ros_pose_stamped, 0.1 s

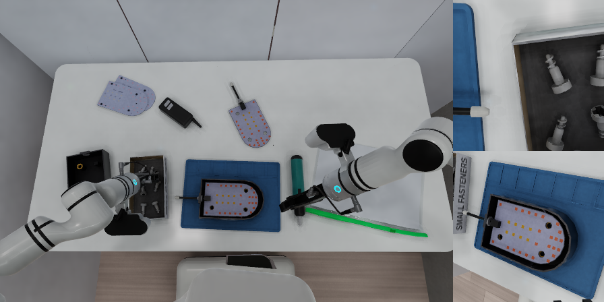R 232 -122 162, -18 46 -87, 24 -84 -49, 22. L 328 250 26, 37 -7 -92, -3 100 -8, 23. Camera 157 -2 852, 28 4 -96, 2 -100 -3
right_pose: {position: {x: 0.2319, y: -0.1224, z: 0.1616}, orientation: {x: -0.957, y: -0.140, z: 0.057, w: 0.249}}
right_gripper: {position: 0.0218}
left_pose: {position: {x: 0.3284, y: 0.2501, z: 0.0255}, orientation: {x: -0.021, y: 0.981, z: -0.039, w: 0.190}}
left_gripper: {position: 0.0225}

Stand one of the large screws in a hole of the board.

right_pose: {position: {x: 0.2318, y: -0.1225, z: 0.1615}, orientation: {x: -0.957, y: -0.139, z: 0.057, w: 0.249}}
right_gripper: {position: 0.0216}
left_pose: {position: {x: 0.3277, y: 0.2500, z: 0.0256}, orientation: {x: -0.021, y: 0.981, z: -0.039, w: 0.190}}
left_gripper: {position: 0.0090}
